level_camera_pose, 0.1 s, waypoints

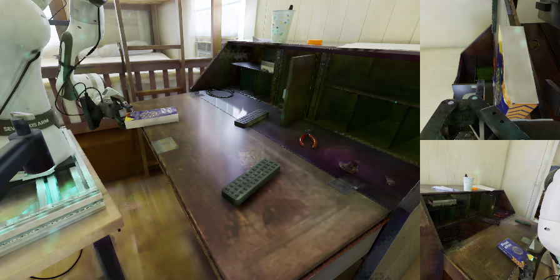R -308 293 754, 82 -1 -57, 3 100 2, 70. Camera 288, 0 47 88, 100 0 0
R423573439582499443503600502070

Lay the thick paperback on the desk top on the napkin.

R423573438582498443503600501030
